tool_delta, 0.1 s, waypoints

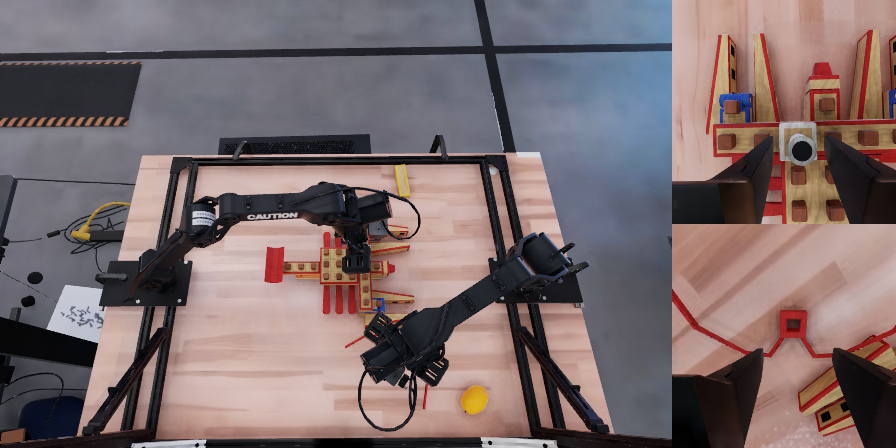R 146 932 113, 0 100 0, -80 0 60, 48. L 69 900 356, 35 94 0, -1 0 -100, 36. Camera 1024, 0 91 42, 100 0 0

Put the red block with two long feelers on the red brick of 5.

R500500500500500500499 L498499490500500500501
